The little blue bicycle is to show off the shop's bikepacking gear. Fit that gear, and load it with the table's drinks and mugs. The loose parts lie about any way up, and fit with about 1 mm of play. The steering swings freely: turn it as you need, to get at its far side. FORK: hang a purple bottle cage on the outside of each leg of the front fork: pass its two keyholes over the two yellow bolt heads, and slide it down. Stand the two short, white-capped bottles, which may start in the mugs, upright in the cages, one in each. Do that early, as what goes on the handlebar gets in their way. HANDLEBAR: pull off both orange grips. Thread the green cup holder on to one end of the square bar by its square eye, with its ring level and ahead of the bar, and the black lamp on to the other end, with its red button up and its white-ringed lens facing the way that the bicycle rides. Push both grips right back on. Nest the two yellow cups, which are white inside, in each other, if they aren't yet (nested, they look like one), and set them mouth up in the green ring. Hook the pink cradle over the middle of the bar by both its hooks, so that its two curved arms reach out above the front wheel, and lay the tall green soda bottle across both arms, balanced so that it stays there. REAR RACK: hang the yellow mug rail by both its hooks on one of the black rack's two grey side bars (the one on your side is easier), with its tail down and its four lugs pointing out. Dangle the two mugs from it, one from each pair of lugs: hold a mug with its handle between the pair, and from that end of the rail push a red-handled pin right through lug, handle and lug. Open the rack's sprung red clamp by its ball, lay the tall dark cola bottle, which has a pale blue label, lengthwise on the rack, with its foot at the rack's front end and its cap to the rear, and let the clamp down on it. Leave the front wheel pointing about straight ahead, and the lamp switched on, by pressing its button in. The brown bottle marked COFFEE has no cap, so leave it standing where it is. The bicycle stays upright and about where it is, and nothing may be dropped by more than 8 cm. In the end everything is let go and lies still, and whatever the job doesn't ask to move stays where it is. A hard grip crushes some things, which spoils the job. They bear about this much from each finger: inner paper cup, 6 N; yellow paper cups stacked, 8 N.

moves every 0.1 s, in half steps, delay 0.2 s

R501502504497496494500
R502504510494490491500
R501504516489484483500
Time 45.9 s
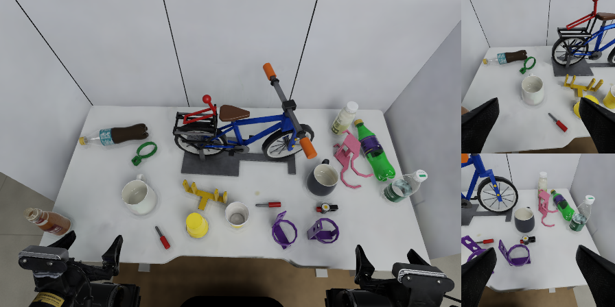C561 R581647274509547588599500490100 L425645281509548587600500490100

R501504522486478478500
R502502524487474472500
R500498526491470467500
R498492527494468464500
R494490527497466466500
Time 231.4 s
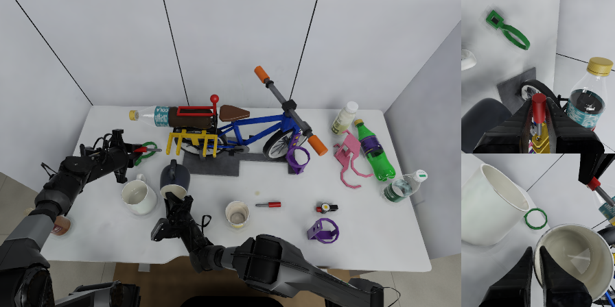C561 R449692322444511582550426544008 L432664346529568567506428569015

R504496501
R504496501
R504496501
R502496502
hold
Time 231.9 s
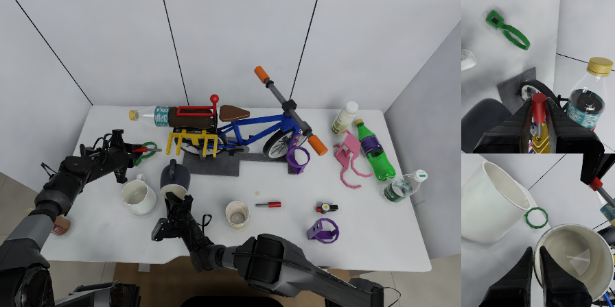C561 R450692323444512582549425545008 L432664346529568567506428569015

hold
hold
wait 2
R500498502500502498493
R501496504500504498493
R501496506500508498493
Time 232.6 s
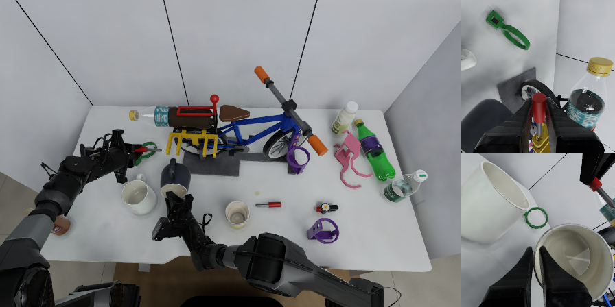C561 R450692323443513581548425545008 L432664346529568567506428569015

R499496508500510500493
R499494506500510500493
R499496506500510498493
R497500505500508498493
R496500503500508498493
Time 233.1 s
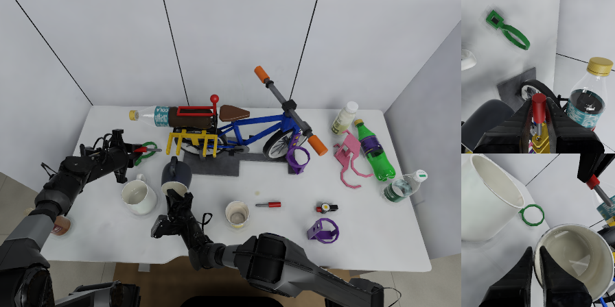C561 R451691325447513584548423542008 L432664346529568567506428569015

R494502501500508498493
R494506499498508498493
R496504503498506498493
R497504507
R497506505
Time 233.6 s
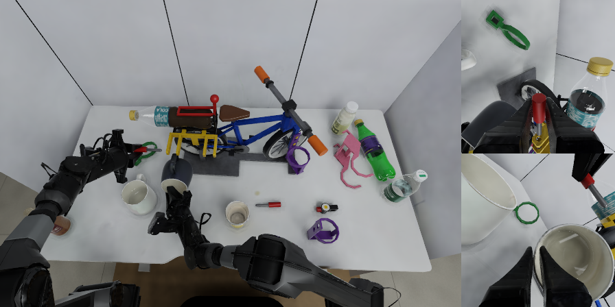C561 R451689326453514587549422539008 L432664346529568567506428569015

R495502507
R495498509
R498496512
R498494514
R499490516
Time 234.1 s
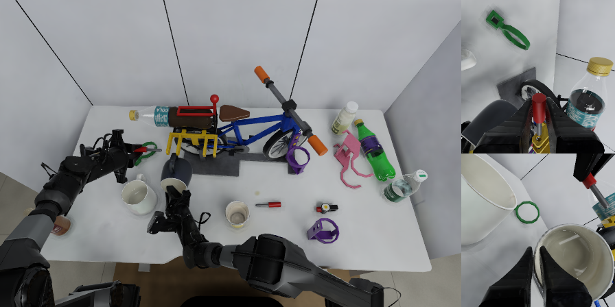C561 R451689327453515587548422539008 L432664346529568567506428569015

R496486515
R494482515
R494478513
R494478511
R494478511
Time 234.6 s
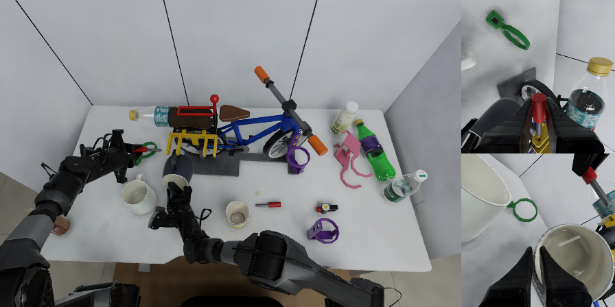C561 R451688330454516587548422540008 L432664346529568567506428569015

R494478513
R494480513
R494480513
R492478513
R492478511
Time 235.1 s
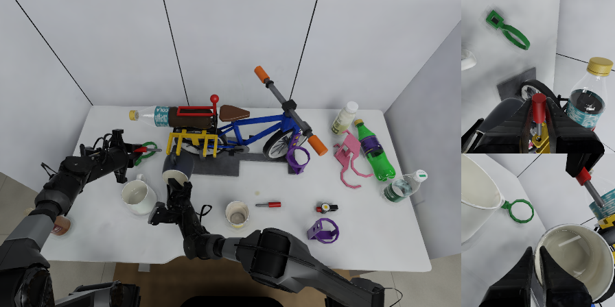C561 R452686332454516587548422540008 L432664346529568567506428569015

R493482507
R492484503
R492488501
R492490501
R492490501
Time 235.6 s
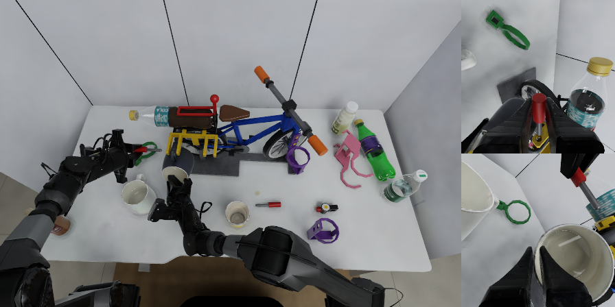C561 R452684334454516587548422540008 L432664346529568567506428569015

R492490501
R494492501
R496494501
R498496500
hold
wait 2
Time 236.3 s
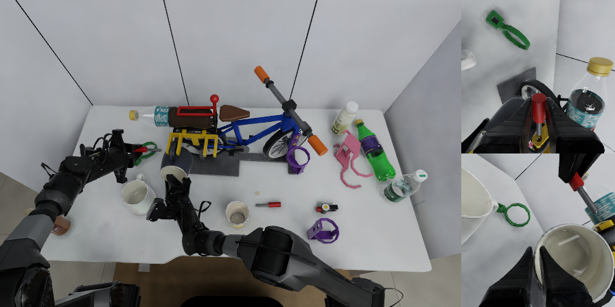C561 R451683334453515587549422540008 L432664346529568567506428569015

hold
L504500499
L508502499
L510502500
L510502498
L510502498498498498490
L510502498
L506500499
hold
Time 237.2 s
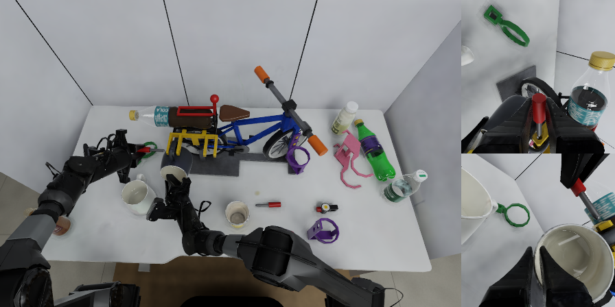C561 R451683334453515587549422540008 L434664346530568567507429570015

hold
hold
L500500500
L502500500
L504500499
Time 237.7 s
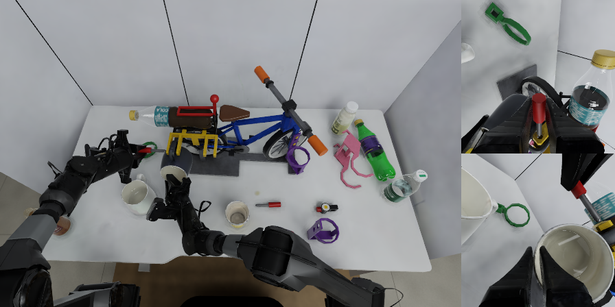C561 R451683334453515587549422540008 L435664346530568567507429570015

L506500499
L506500499
L504500499
L504500497
L504500499
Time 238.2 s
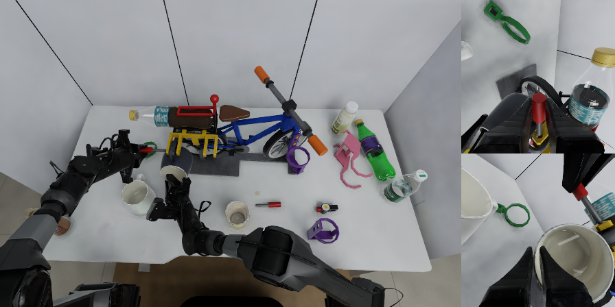C561 R451683334453515587549422540008 L436664346530568567506429570015

L504500499
L502500498
hold
hold
hold
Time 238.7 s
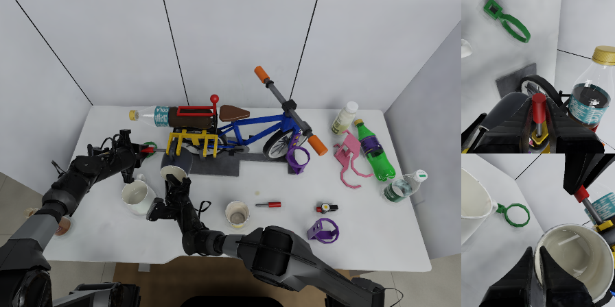C561 R451683334453515587549422540008 L436664346529568567506429570015

hold
L504498499
L510498498
L512498498
L514500498
L516500498
L516500499
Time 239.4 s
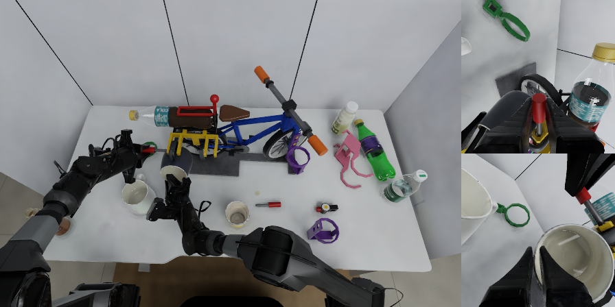C561 R451683334453515587549422540008 L438664346529568567506429570015

L514500500
L514500500
L512500500
L512500500
L512500500
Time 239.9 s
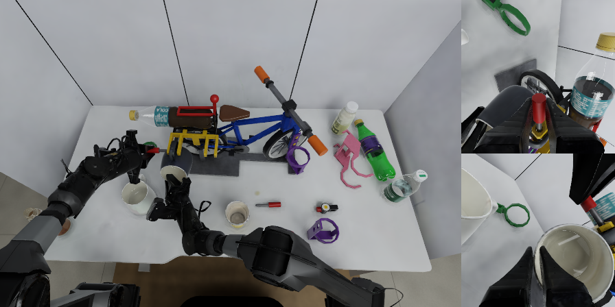C561 R451683334453515587549422540008 L441664346530568567506429570015

L514500500
L514500500
L512500500
L512500500
L512500500
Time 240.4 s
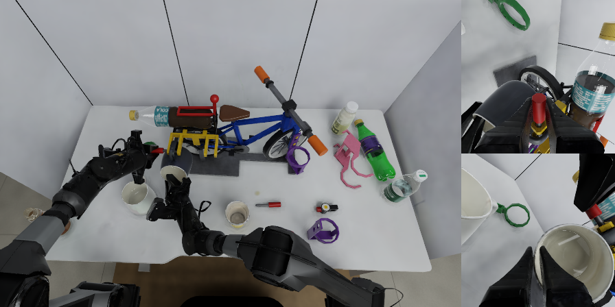C561 R451683334453515587549422540008 L444664345530568567506429570015

L512500500
L510500500
L506500501
hold
hold
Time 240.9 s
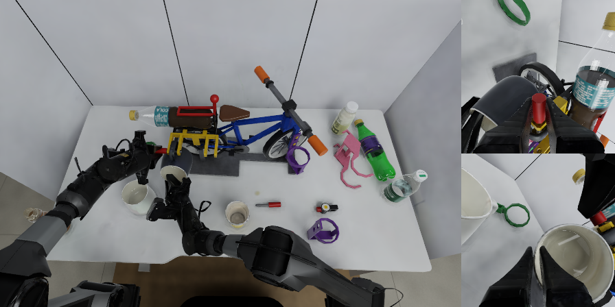C561 R451683334453515587549422540008 L446664345529568567506429570015

hold
hold
R500500500500500498515 L500500502500502500515
R500500500500500498515 L500498502500500500515
R500502500500500500510 L500500500500502500511
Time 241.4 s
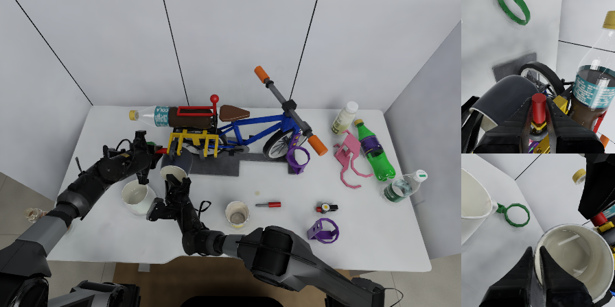C561 R451683334453515587549422540011 L447664345529568567506429570018

R502518500
R504520501
R504520501
R510520488 L496492490
R517520477495500497500 L491482479498498500500
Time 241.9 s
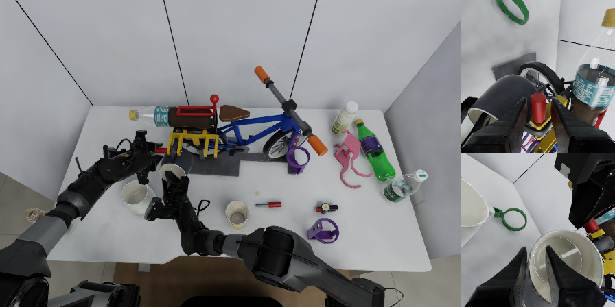C561 R450680334452513587549422539022 L447664345530568567507429570029

R521518466 L487476472
R520512462 L485474470
R516508461 L487480472
R509512470 L491490479
R508516474493498497500 L493494481
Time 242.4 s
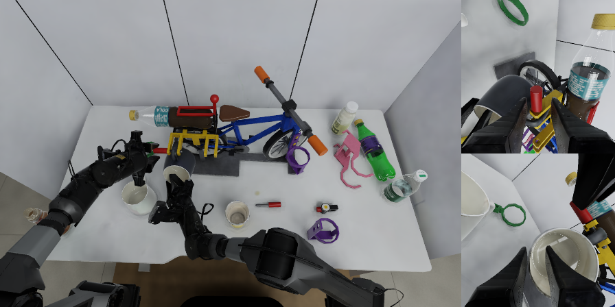C561 R454680330453512588550422537022 L445659342529568567506428569029

R510520474493500497500 L491494483
R510524472493500495500 L491494481
R510526472493498495500 L491494481
R510528472491498495500 L493494481
R510528474491498495500 L493496483
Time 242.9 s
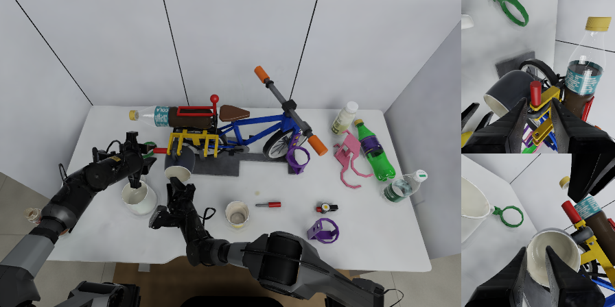C561 R455678327454511588551422536022 L444657339530568567506428569029

R507526479493498495500 L494500487
R505528483493498495500 L494502489
R504528487493498495500 L496504490
R504528487491498493500 L497504492
R502528488491498493500 L497504492
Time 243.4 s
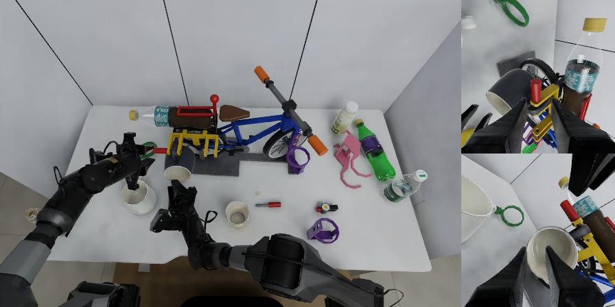C561 R456678325454510588551422536022 L444656338530568567506428569029

R502528488493498493500 L497504492
R500528488493498493500 L497504494
R501520492495498495500 L497504496
R499514496
R500510498
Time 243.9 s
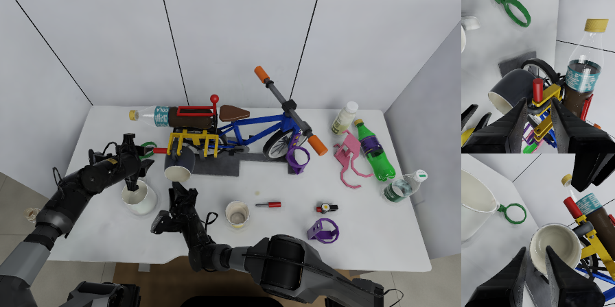C561 R456680324454514588550422539022 L444656337529568567506429570029

R500506500
R500504500
hold
hold
hold
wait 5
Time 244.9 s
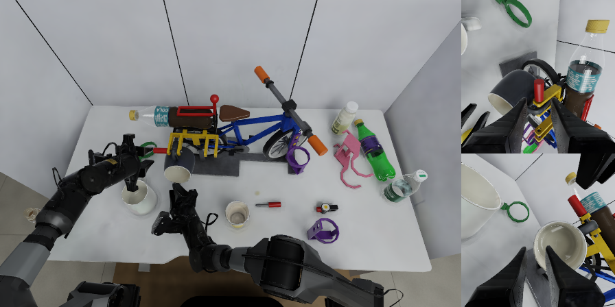C561 R456681324454515587549422539022 L443656337529569567506429570029

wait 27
R496490501497498507500 L499494492503504504500
R494482503494498511500 L498490484506510509500
R490472504493498517500 L493484471509516517500
R488460504491498522500 L490484463510518523500
R487448508492498526500 L485482456513522528500
R487440510490498528500 L480482450513524532500
R488432514491498530500 L478484449514524536500
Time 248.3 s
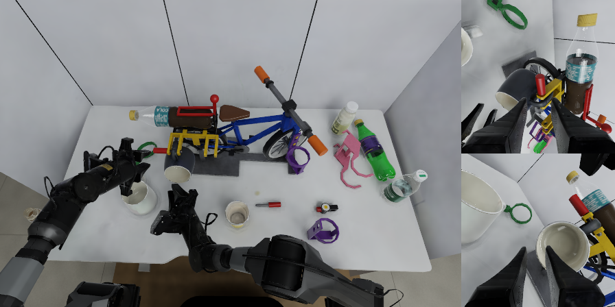C561 R455679323452516586554428544022 L442653331528567568521426564029

R488428514491498530500 L479484447514524536500
R490422516489500534500 L480486449514524536500
R493420517489500534500 L482486448514524536500
R497416521487500536500 L482486450514524536500
R501414522488500538500 L482486450514524538500
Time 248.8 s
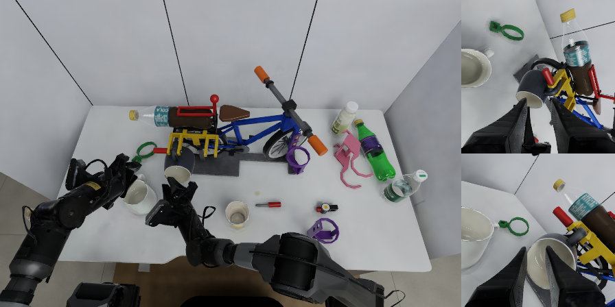C561 R453669326449514585566443549022 L438649320524566571549429550029

R506404527486502541540 L482488450514524538500
R511398529486502543540 L484490452514522538500
R507420521491502532540 L489494469508516525500
R514422524491502532521 L489496471508514523500
R518418527489502534508 L493496469508516525500
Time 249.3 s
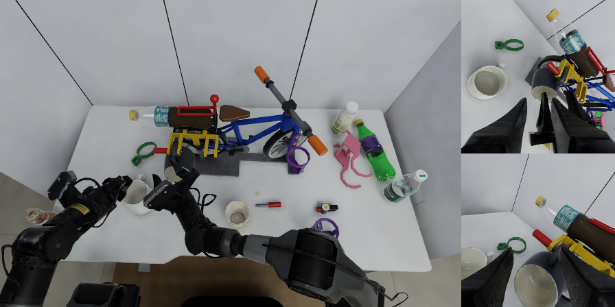C561 R454656330447511584577463553063 L434645311519564575571439534029

R520420527489502532500 L494496473507514521500
R527412530489504536500 L491496471508514523500
R531410532489504536500 L493494469508516525500
R531418530489504534500 L493494471508514523500
R536414533489504534500 L491494471508514525500
